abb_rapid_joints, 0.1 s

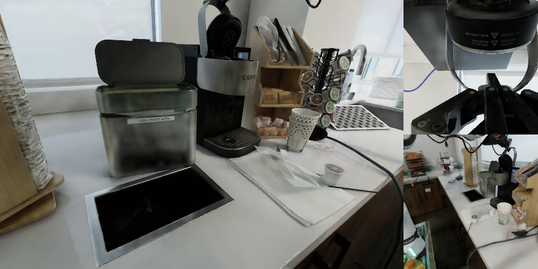R joints 18 13 -14 -86 -2 144 7, 794 70 433, 70 0 -72, 0 100 0, 0. Camera 276 489 319, 74 -53 -41, -57 -82 5
MoveAbsJ [18.3,13.4,-13.9,-86.0,-2.3,143.6,6.5], vmax, fine, tool0;
g_MoveTo 0.0;

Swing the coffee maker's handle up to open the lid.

MoveAbsJ [18.3,13.4,-13.8,-86.0,-2.2,143.6,6.6], vmax, fine, tool0;
